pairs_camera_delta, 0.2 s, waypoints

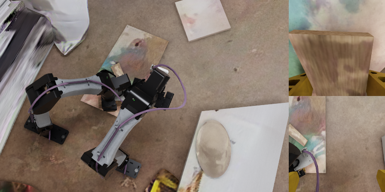R 32 -17 1102, 17 -15 97, 92 38 -10, 94. L -155 22 1380, -1 29 96, 8 95 -29, 59. Camera 1353, 0 -29 -96

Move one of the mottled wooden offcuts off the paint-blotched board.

R: position x=-17 y=-12 z=+31 rotation rx=-3.4 ry=-1.5 rz=-5.2 | L: position x=-55 y=-29 z=-36 rotation rx=+0.2 ry=-4.4 rz=-16.6 grip=-41
